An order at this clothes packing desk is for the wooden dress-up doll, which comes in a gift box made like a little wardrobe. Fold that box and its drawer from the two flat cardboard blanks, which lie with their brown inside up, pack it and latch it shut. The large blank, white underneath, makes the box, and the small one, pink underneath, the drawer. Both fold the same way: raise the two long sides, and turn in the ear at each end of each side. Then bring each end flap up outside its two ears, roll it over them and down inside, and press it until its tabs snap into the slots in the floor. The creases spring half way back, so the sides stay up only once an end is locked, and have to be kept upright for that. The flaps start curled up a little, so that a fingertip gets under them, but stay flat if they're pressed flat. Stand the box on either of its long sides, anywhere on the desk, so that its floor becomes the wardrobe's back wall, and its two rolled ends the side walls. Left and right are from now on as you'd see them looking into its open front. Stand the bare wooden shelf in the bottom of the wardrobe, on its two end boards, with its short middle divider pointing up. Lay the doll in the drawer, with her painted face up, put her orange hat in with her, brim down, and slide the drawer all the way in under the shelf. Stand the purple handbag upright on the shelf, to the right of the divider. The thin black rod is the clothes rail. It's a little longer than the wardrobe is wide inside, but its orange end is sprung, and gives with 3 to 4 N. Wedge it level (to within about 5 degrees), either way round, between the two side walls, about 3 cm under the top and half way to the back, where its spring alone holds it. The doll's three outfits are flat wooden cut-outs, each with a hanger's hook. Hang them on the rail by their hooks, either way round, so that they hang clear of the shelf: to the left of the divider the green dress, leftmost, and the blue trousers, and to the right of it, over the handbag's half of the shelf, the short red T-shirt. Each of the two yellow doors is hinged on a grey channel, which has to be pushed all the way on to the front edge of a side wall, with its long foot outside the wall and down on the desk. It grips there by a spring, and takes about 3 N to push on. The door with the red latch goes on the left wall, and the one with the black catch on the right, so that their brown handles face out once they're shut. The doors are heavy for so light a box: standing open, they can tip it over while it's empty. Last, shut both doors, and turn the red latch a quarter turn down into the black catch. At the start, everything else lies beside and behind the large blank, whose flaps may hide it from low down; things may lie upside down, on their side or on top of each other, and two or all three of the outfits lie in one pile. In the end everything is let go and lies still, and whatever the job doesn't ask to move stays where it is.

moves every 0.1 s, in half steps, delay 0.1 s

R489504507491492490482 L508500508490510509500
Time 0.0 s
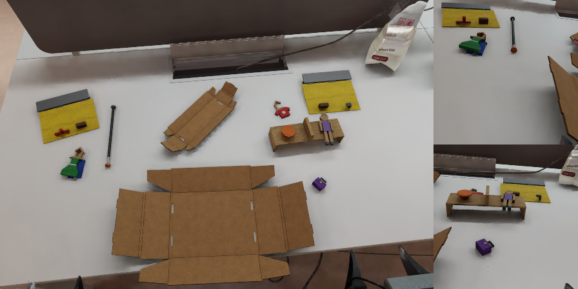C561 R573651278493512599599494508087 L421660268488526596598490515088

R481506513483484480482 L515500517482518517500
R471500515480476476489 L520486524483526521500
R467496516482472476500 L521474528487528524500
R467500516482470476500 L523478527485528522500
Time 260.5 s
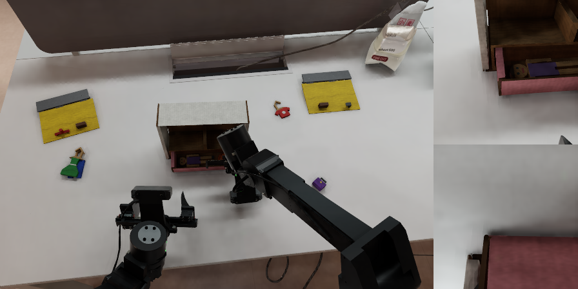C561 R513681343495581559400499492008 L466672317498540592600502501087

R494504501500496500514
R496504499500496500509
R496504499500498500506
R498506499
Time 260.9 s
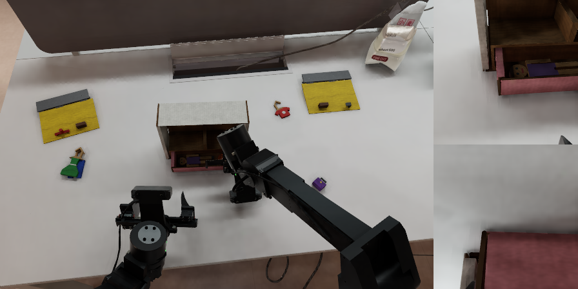C561 R512681343494581559400499491017 L466672317498540592600502501087

R500504498
hold
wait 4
R503476481
R505452464
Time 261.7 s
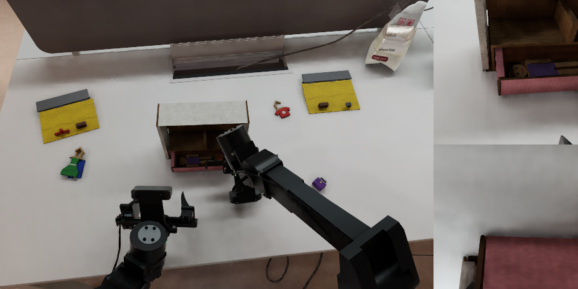C561 R512682343494581558400500490017 L466672317498540592600502501087

R503454472
R528466481
R562486474
R553484483
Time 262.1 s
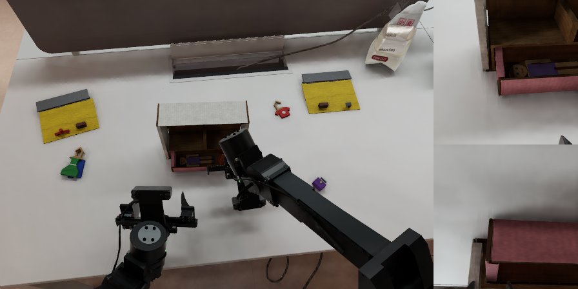C561 R513676337493581558401500489017 L466672317498540592600502501087

R542472486 L524514513500498500500
R536472472 L547528523500494500500
R539474468 L556534527
R540472469 L552534528500494500500
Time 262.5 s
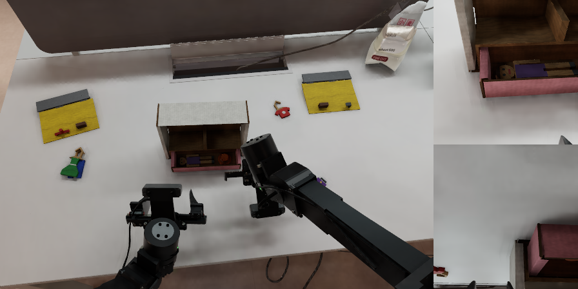C561 R524672331494581558400500490017 L472675320497540592600502502087

R542474469 L553534532500492498500
R540476469500500500500 L552534528500494498500
R542474469 L550536529498494500500
R544474462 L551538533499492502500
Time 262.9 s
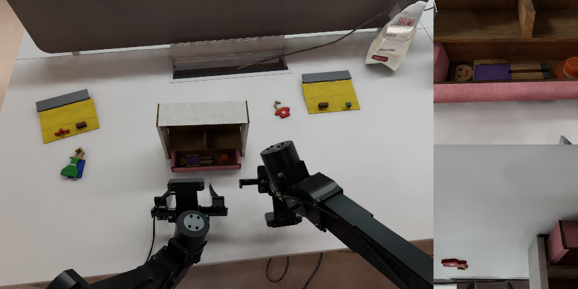C561 R532668325494581558400499490017 L483680326495539592600501505087

R543478465 L548536529499494502500
R526488481 L526526531
R511496493 L506516540
L497508538
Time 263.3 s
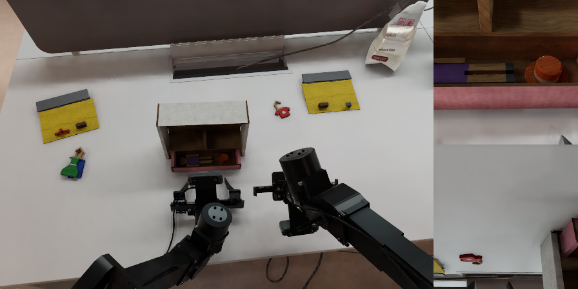C561 R538665320494581558400499490017 L491685332492538592600501508087

L495508530
L496510526
L502510524
L500510527
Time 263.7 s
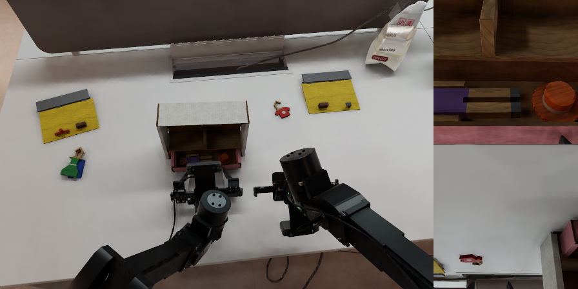C561 R538665320494581558400499490017 L490685338491538592600501509087

L499510527
L499510527
L498510525
L498510523
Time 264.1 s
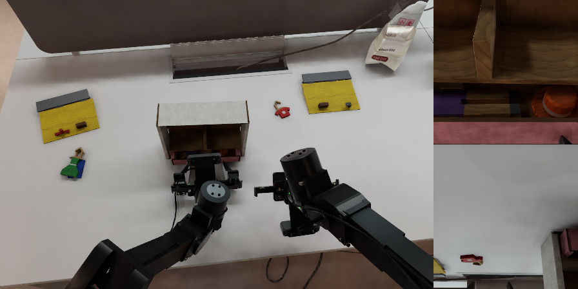C561 R538665320494581558400499490017 L490685343491538592600501509087

L499508521
L499508519
L500508516
L498510515
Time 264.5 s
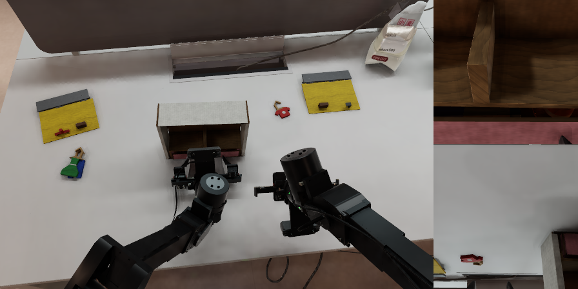C561 R538665320494581558400499490017 L490685347491538592600501509087

L498510515
L499508513
L500508508
L501508504
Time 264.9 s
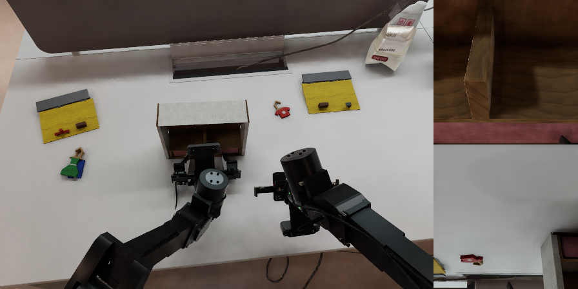C561 R538665320494581558400499490017 L490685349491539592600501509087

L500508502
L500508500
L500508500
L498506500
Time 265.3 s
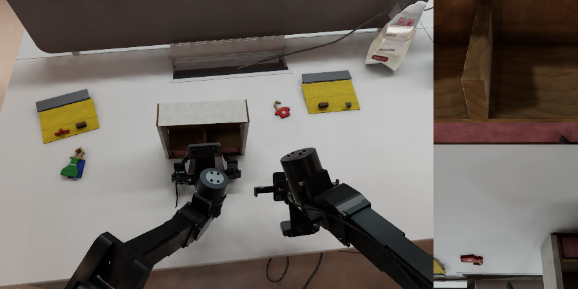C561 R538665320494581558400499490017 L490686350491539592600501509087

hold
hold
hold
hold
R517502504487506499511 L502492475
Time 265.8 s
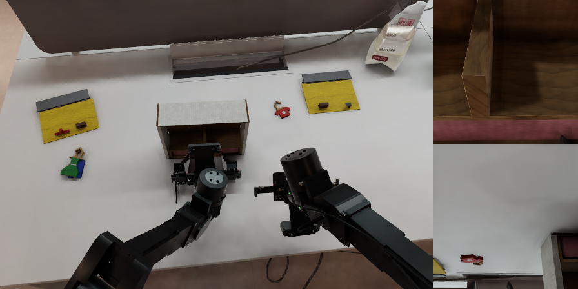C561 R538665320494581558400499490017 L490686350491540591600502509087

R535506508477512498510 L504486450
R548510511469516499506 L506478433
R549514504467516500500 L506468435
R546514501465516500511 L501472463505496495500
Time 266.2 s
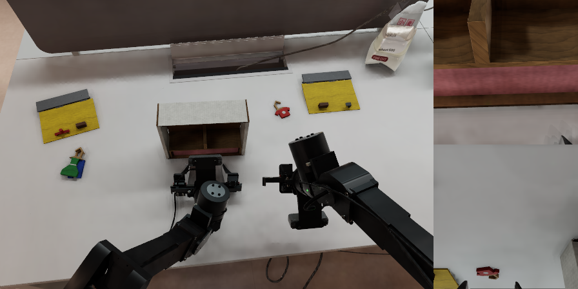C561 R543664322497587550400500495027 L490687342492542591600504507087

R546512501465516500511 L499480488505496495500
R528512497477550516506 L496488499
R510510491489584532500 L496490501
R497506495497606538500 L496488501
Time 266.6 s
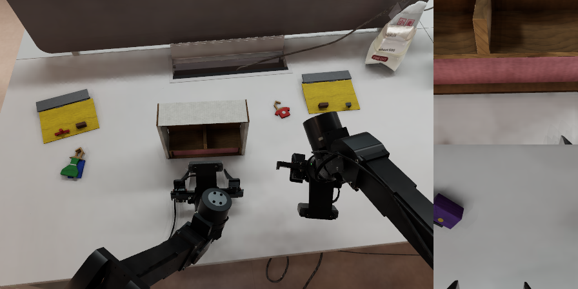C561 R552665324501594533402495519037 L491684337492541591600503507087

R496504499499612539500 L496488501
R498504499499614539500 L496492501
R498502499499614539500 L498496500
R498502499499614539500
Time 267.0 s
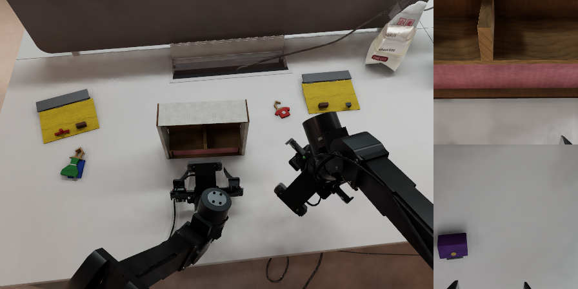C561 R552665323502595532432477570037 L491683337492540591600502508087

R498504500502616541500
R496504501502616541500
R496504501502616541500
R496502501501614539500
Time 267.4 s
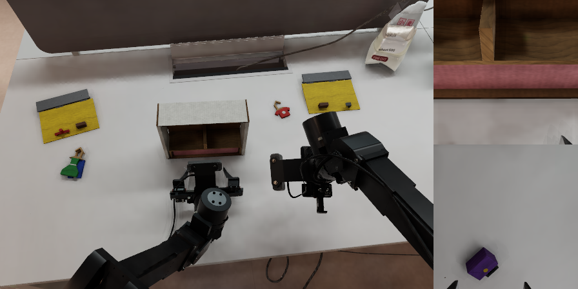C561 R552666323503595532509468594037 L490683337491540591600502508087

R496502501501614539500
R498502500501614539500
R499502502502616541500
R499502502500616541500
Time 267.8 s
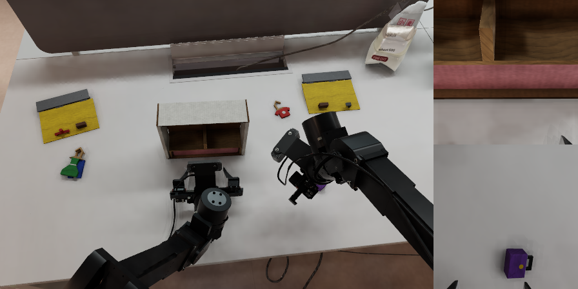C561 R552666323504595531574477563037 L490683337491540591600502508087

R499502502500616541500
R499502502501616539500
R499502502501616539500
R499502502501616539500
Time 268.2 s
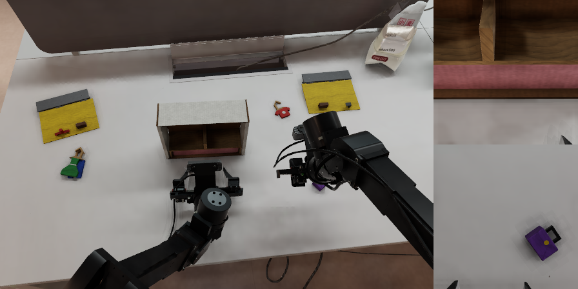C561 R552665323503595530600497498037 L490683337491540591600502508087

R499502502501616539500
R518506506490582525511
R535508510477548514511
R530508505481522505507
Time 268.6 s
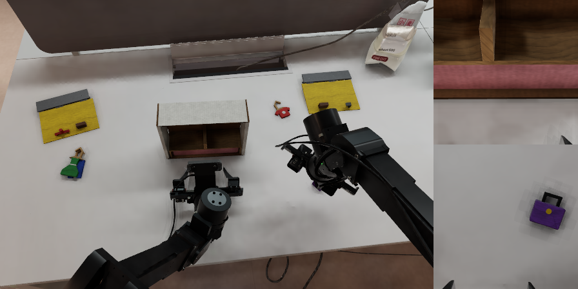C561 R552665324502596528582514445042 L490683337491540591600502509087

R527508500480514501500
R523506501480512503500
R527508501480514503500
R522508497485510499500
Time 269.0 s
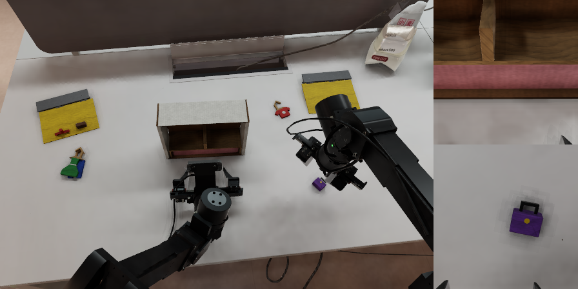C561 R559666326502599514574508434049 L490683337491540591600502509087

R514506497488508501500
R510504500488508503500
R515506501488508501500
R516506498488508501500
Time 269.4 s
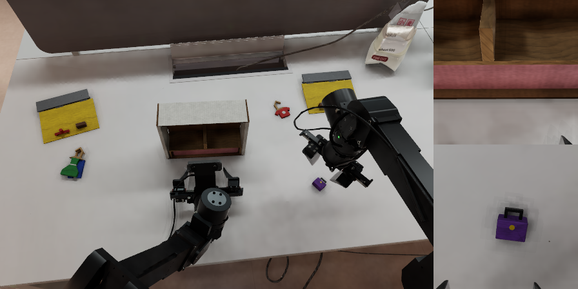C561 R562667326501600507571504430049 L490683337491540591600502509087

R516506498488508501500
R514504499488508501500
R510504498490506500500
R503504495494504500500
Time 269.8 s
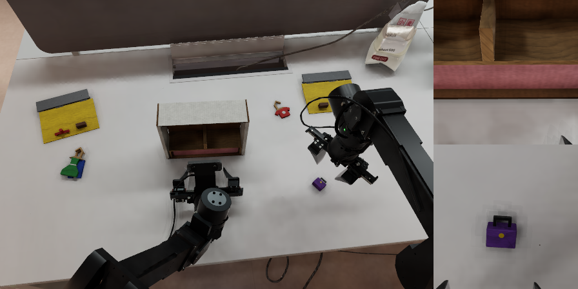C561 R564667327501600501568500427049 L490683337491540591600502509087

R499504496
R500504498
R500504498
R498504499
R498504499
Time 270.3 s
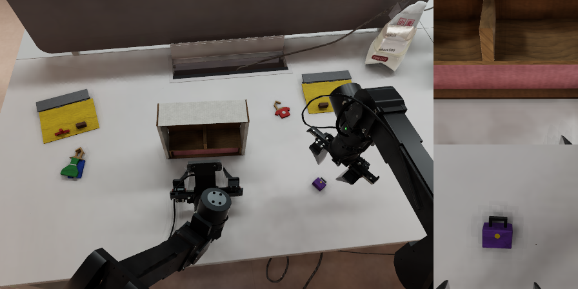C561 R565667327501600499567499426049 L490683337491540591600502509087

hold
hold
hold
R502522500495500505495
R502546500490500511495
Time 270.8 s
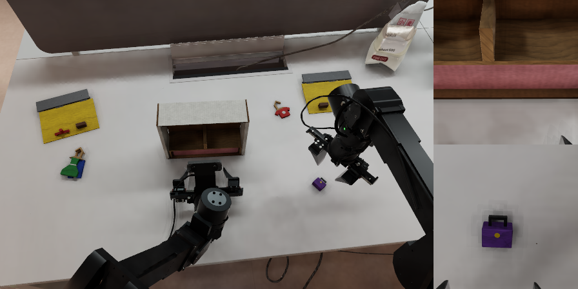C561 R564668327500600498567498426048 L490683337491540591600502509087

R502558500489500513494
R502552501491500513500
R499538502495498512500
R496532501498498507500
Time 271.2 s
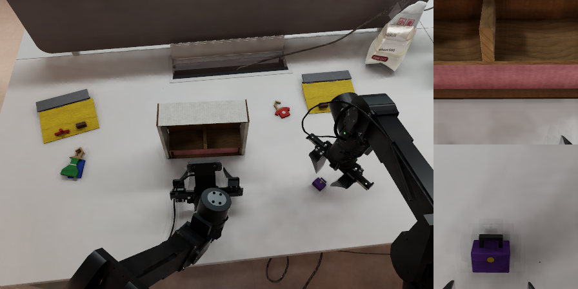C561 R565676326494600492566497424042 L490683337491540591600502509087

R496526501
R499522502
R498514500
R498512500
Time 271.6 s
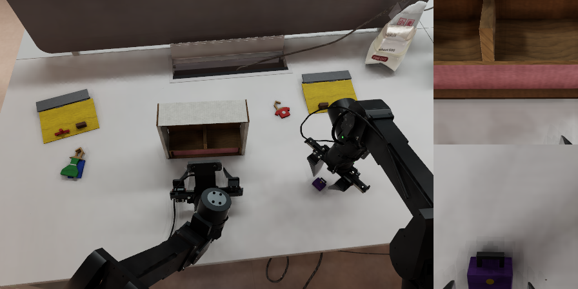C561 R565682326492599490566498425042 L490683337491540591600502509087

R496514501
R496516501
R496518499
R496514499
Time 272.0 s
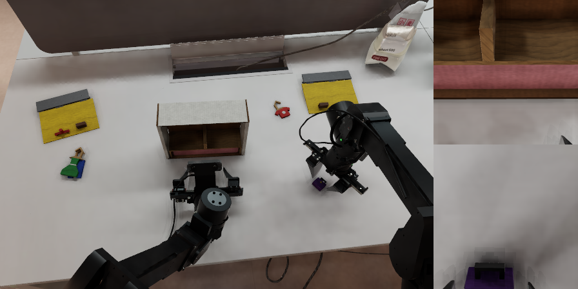C561 R565684326492599491566498425042 L490683337491540591600502509087

R498508500
hold
hold
hold
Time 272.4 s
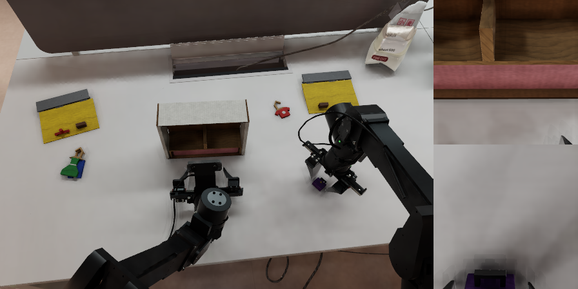C561 R565685326492599491566498425042 L490683337491540591600502509087

R498502499499498502460
R498500500500498502460
R500500500500500502473
R500500500500500500474
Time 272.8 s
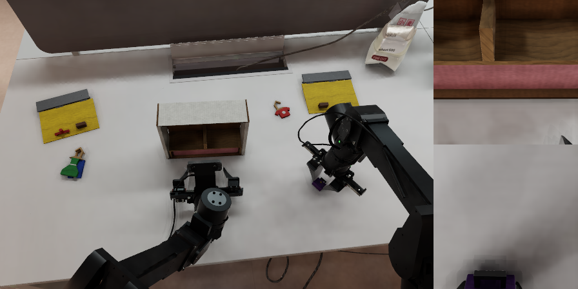C561 R565685326491599491566499425027 L490683337491540591600502509087

R500500500500500500474
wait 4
R500488500 L470496497492500508496
R500476500 L441492494483500515500
R500468498 L424492494478502518500
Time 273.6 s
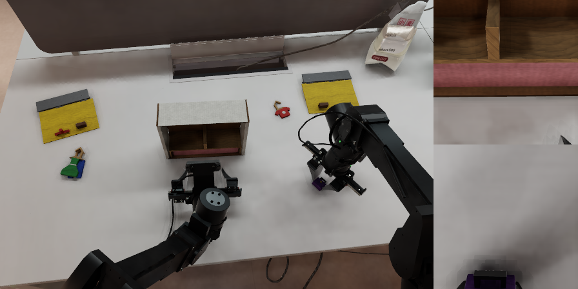C561 R565685326491599491566499425027 L489683336491541591600503509086

R500476498 L451500496483504513500
R500474498 L455506493480506511500
R500466500 L450506488476508512500
R501462498 L430498491475506515500
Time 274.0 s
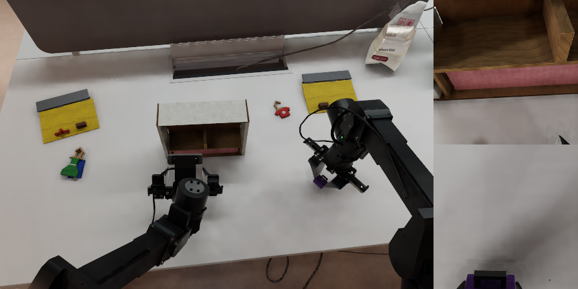C561 R564681326491599490566499425027 L476680336488551585599512507084

R501472498 L451502494482502511500
R492482500508494498490 L454504491480504511493
R484488504515488494490 L450504488476508510493
R478488510521482493490 L430496491474506511500
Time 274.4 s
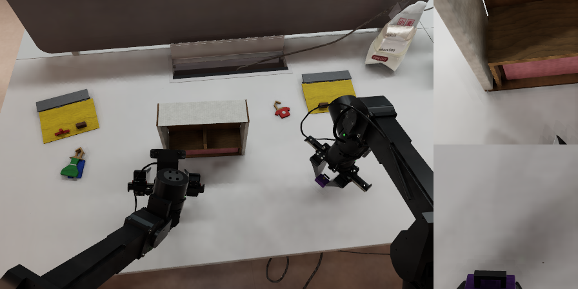C561 R564678325492599491568499426027 L465679334485560579598519505080

R486488510516488496490 L450496496483504506500
R488490511515488494490 L454500491481506505500
R486490510519488493490 L450500490478508503500
R480488511523484492490 L430494491474506502500
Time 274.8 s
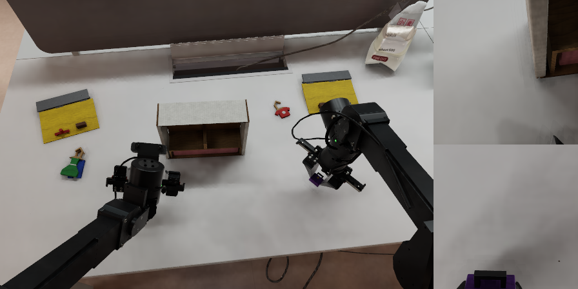C561 R560678326495600499574503433027 L453678333483568571597523501078

R484486510517488496490 L451496494482504502500
R486488512517490494490 L458500490482506500493
R486490512519488493490 L452498489477508499493
R481488513523484492490 L430494491475506500500
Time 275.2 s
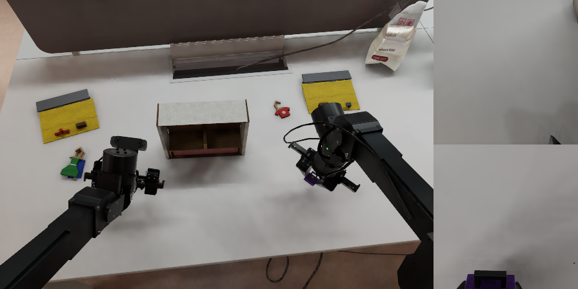C561 R557677326498600509579507440027 L442677332484576563597523497073

R484488512517488494490 L451496492484504500500
R487486514517490494490 L458500488483506496495
R484488512519488493490 L452496487480508493495
R479486514523486492490 L432494490478506493500
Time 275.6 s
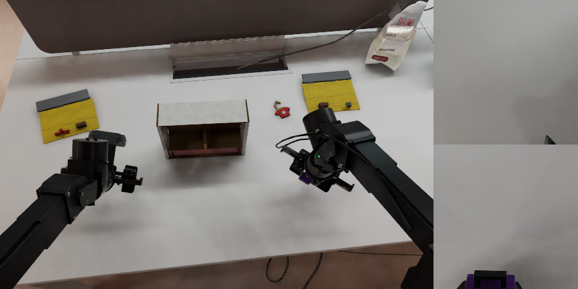C561 R553677327501598518584509447027 L431675331486582555597521493068

R483486513519490495490 L452502489481506497500
R485486514519490495490 L459508485480506495500
R483486515521490493490 L455506486479508489500
R477486514525486492490 L435502485478506487500
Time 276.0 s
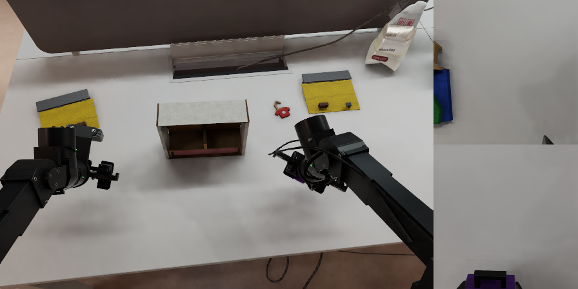C561 R550676327502596527589511455027 L419673330489588547598517490067

R483486515519490493490 L453506487484504492500
R485484516519492495490 L461506485483506490500
R483484515521490493490 L456502488482508486500
R477484514525488492490 L435500485480506484500
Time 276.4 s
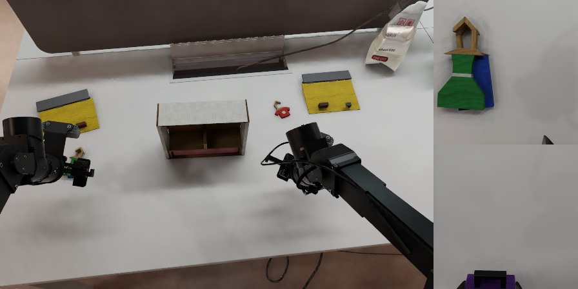C561 R546676328504593537592511463027 L408671329494592540599511489067

R483484515519492495490 L455506484483504488500
R480482517525490494490 L494512485489504490500
R469480518533486490490 L518510491494506493500
R457478519538482488490 L516508496497504495500
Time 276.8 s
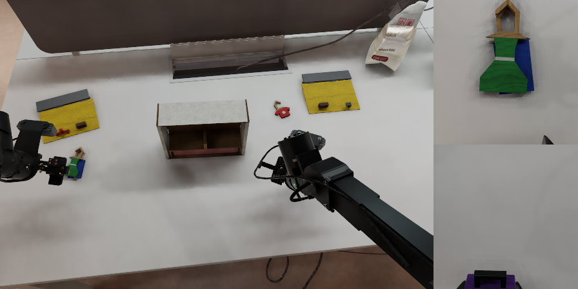C561 R542676328505588548595510471027 L399671328498594533599506489067

R456474521541482490490 L512506497
R458472523541484490490 L509506496
R456472523543486489490 L508506498
R454472522543486491490 L504504499
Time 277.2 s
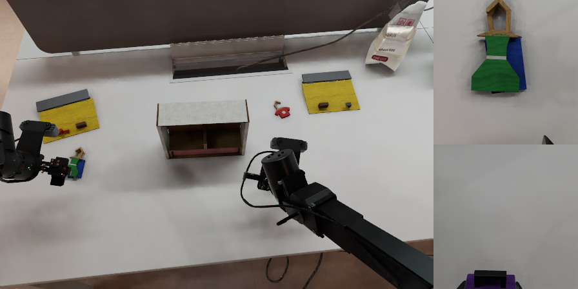C561 R534675329503576565599508486027 L400671327500595533599504488067

R454470522543488491490
R452470522544490493490
R450472521544490493490
R449474519544492493490
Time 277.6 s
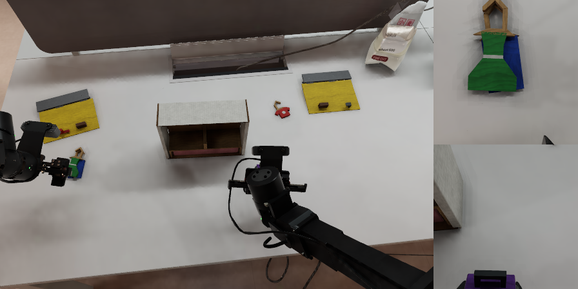C561 R525673331500558581600504497027 L400672327501595532599504487067

R449470519546494495490
R450470516545496497490
R456470515539498501490
R464472513533500502490
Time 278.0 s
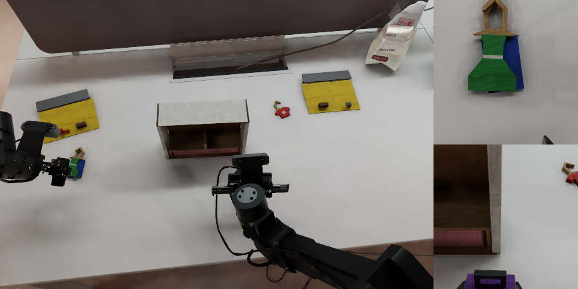C561 R516672332497537593600499504027 L400672327501595532599503487067

R472476511527500501490
R476476510523502502490
R480476509519502503490
R483478506517502504490
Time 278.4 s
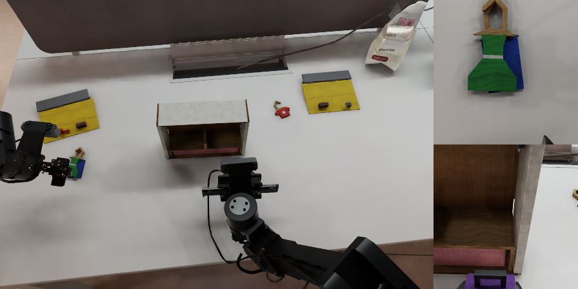C561 R510671334496524597600497504027 L400672327501595532599503487067

R485480506516502504490
R483480506516502504490
R483482506516500504490
R489484505511500503490
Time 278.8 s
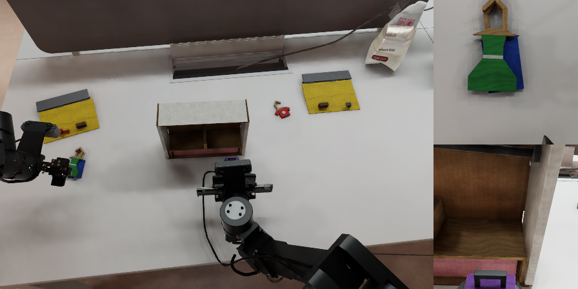C561 R507670334496517598600497504027 L400672327501595532599503487067

R495484503507502504490
R499484504505502505490
R499486502505502503490
R499488502
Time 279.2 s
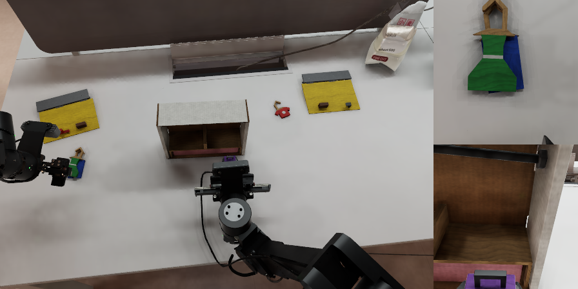C561 R506669334496515599600497504027 L400672327501595532599503487067

R499488502
R499490502
R500496502
R500498500
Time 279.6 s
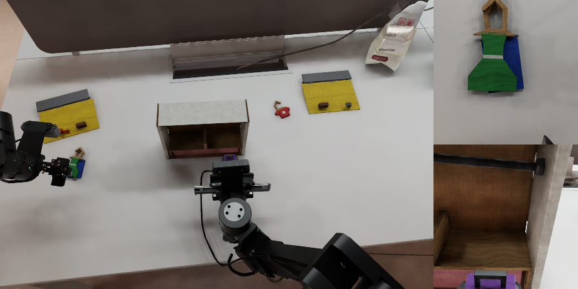C561 R506668335497513599600498504027 L400672327501595532599503487067

hold
hold
R497504521500498502490
R497508544
R497512556
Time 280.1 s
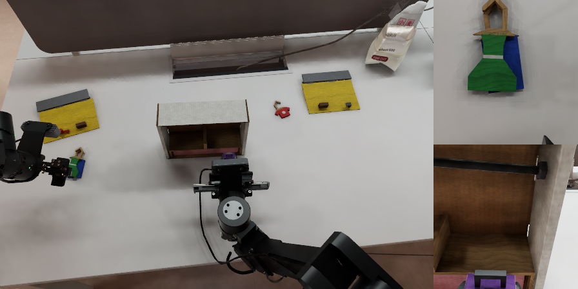C561 R506668337497512599600499504027 L400672327501595532599503487067

R499514554500496498490
R498512532
R496510526
R494508526
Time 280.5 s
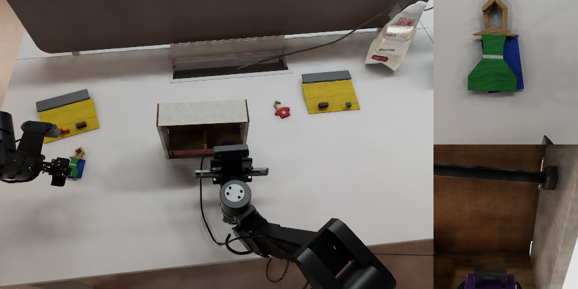C561 R506670345496511599600499504027 L400672327501595532599503487067

R497510528
R499512523
R498508515
R499510511
